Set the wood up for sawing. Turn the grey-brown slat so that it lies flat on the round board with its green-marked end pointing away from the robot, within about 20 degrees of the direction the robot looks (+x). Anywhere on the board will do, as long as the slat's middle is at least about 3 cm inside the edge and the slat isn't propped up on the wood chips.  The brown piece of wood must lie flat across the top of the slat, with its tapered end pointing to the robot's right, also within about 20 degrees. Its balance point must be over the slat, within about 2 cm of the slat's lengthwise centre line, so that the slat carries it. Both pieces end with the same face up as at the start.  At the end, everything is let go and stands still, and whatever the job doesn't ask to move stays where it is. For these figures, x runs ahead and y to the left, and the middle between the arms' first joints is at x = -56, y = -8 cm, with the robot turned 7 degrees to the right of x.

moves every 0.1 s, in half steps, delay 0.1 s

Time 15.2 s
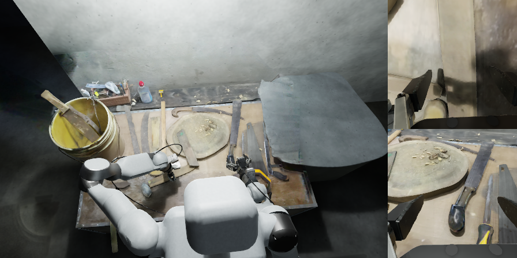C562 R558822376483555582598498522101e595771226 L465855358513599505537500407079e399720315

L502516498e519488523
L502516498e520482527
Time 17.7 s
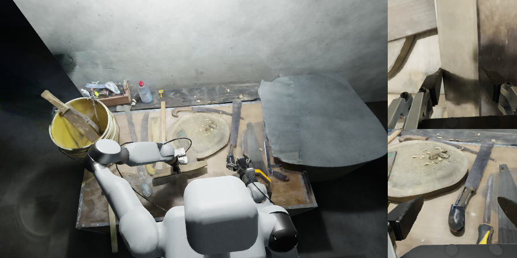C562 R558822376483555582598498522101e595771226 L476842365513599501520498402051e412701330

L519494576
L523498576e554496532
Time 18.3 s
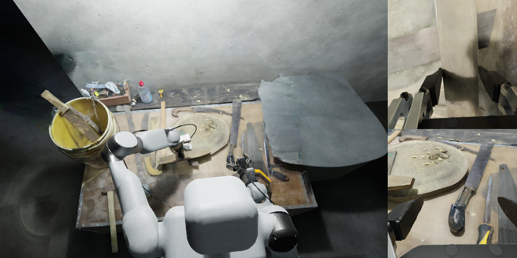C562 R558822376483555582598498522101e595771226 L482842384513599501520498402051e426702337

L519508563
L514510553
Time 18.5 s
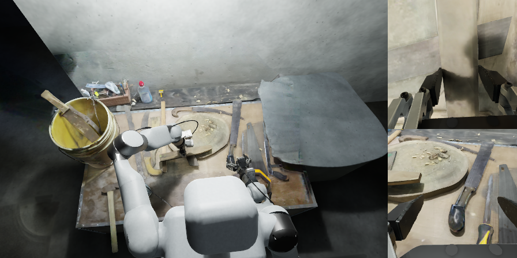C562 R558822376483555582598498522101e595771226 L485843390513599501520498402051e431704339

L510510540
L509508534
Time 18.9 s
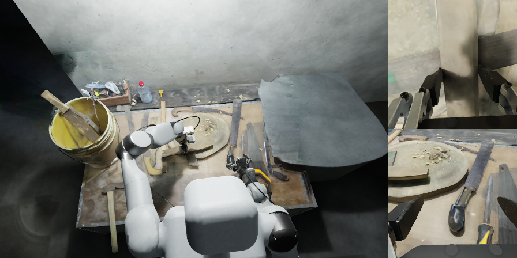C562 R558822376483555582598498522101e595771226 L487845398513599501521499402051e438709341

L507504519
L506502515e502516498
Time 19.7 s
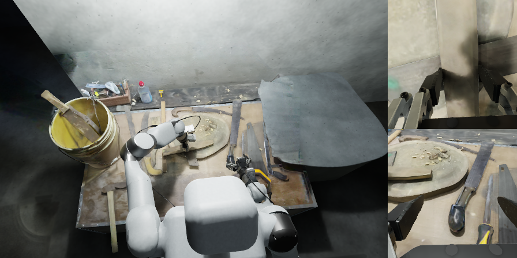C562 R558822376483555582598498522101e595771226 L487848400513599502521499402051e439714341

hold
hold
hold
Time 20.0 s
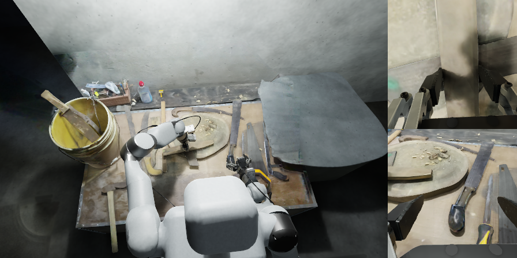C562 R558822376483555582598498522101e595771226 L488848400513599502521499402051e439714341

hold
hold
L500500502502500500531
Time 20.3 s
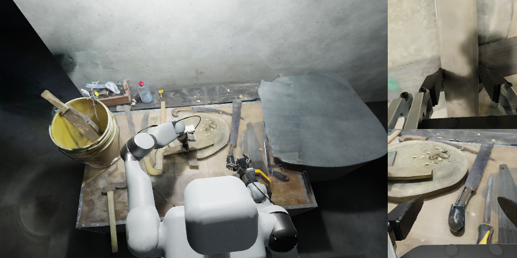C562 R558822376483555582598498522101e595771226 L488848400513599502521499402051e439714341

L500500502500500500531
L498500498500500500524
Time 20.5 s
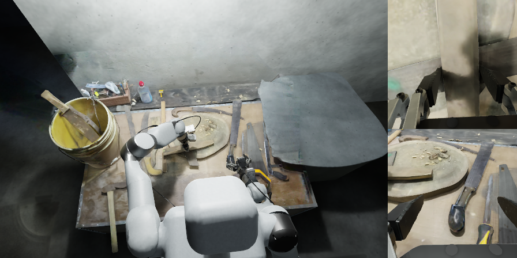C562 R558822376483555582598498522101e595771226 L488848401513599502521499402073e439714341

L498500502500500500507
hold
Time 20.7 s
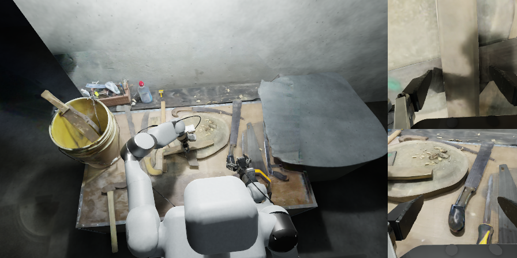C562 R558822376483555582598498522101e595771226 L488848401513599502520499402079e440714341

hold
hold
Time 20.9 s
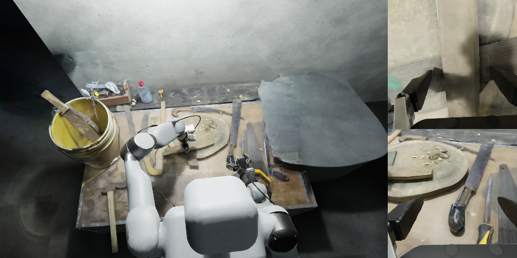C562 R558822376483555582598498522101e595771226 L488848401513599502521499402080e439714341

L492462497
L485422494
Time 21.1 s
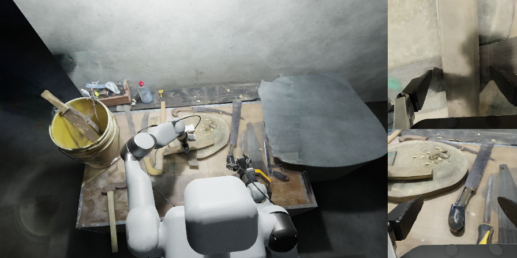C562 R558822376483555582598498522101e595771226 L488847400513599502521499402080e439712341

L476400500
L476402498
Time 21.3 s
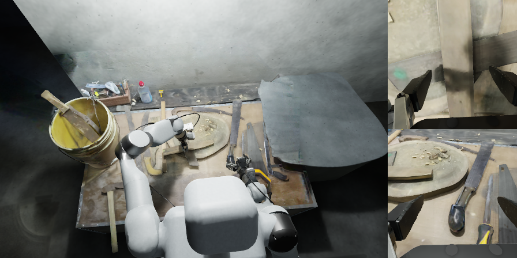C562 R558822376483555582598498522101e595771226 L485836400513599502521499402080e433704340

L473406494
L467406493
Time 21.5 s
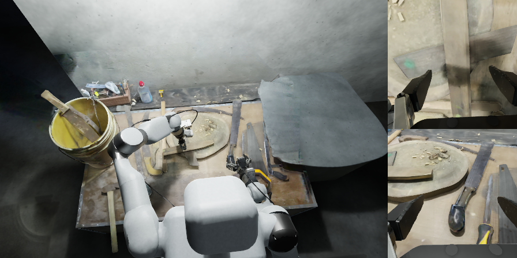C562 R558822376483555582598498522101e595771226 L483829400513599502521499402080e430698339

L478444497
L492482499
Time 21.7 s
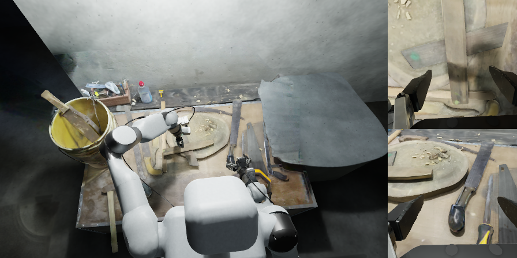C562 R558822376483555582598498522101e595771226 L479820400514599502521500402080e426692337

L501502494
hold
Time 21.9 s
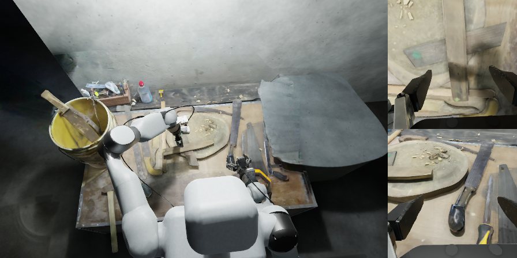C562 R558822376483555582598498522101e595771226 L479820399514599502520499402080e425691337

hold
hold
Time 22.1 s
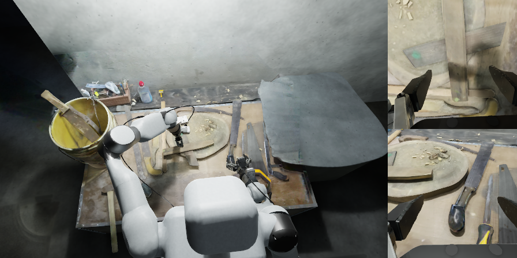C562 R558822376483555582598498522101e595771226 L479820399514599502520499402080e425691337

hold
hold
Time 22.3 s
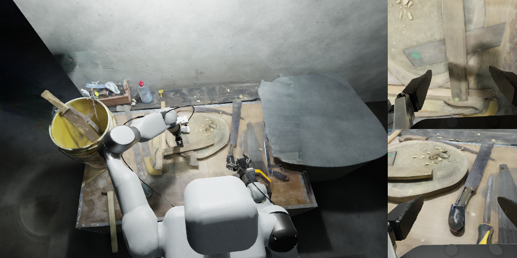C562 R558822376483555582598498522101e595771226 L479820399514599502521499402080e425691337

hold
hold
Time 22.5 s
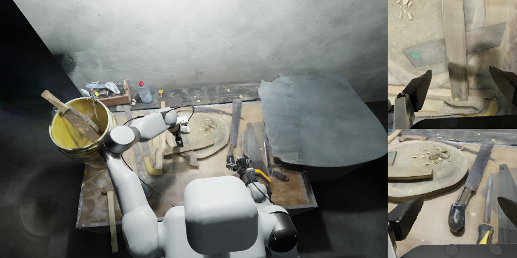C562 R558822376483555582598498522101e595771226 L479820399514599502521499402080e425691337

hold
hold
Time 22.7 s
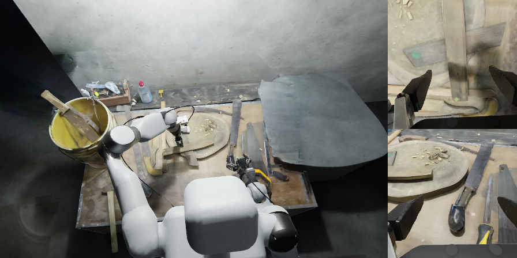C562 R558822376483555582598498522101e595771226 L479820399514599502521499402080e425691337

hold
hold
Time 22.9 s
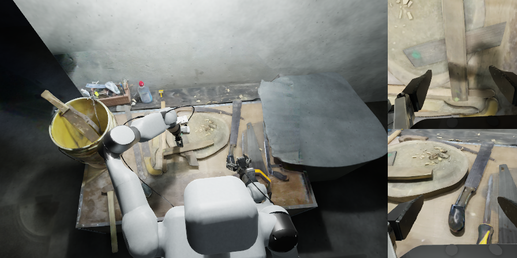C562 R558822376483555582598498522101e595771226 L479820399513599502521499402080e425691337

hold
hold
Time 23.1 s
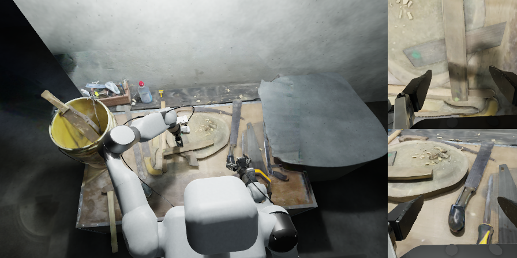C562 R558822376483555582598498522101e595771226 L479820399513599502521499402080e425691337

done
